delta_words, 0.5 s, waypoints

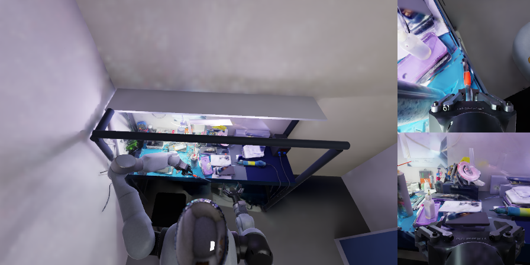R 254 1130 469, -10 29 95, 99 0 10, 102. L -28 1224 569, 45 89 4, -45 27 -85, 12. Camera 1239, 2 77 64, 100 -2 0

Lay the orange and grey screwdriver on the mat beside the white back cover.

L left 2 up 16 near 5 tipaway 0 close 10
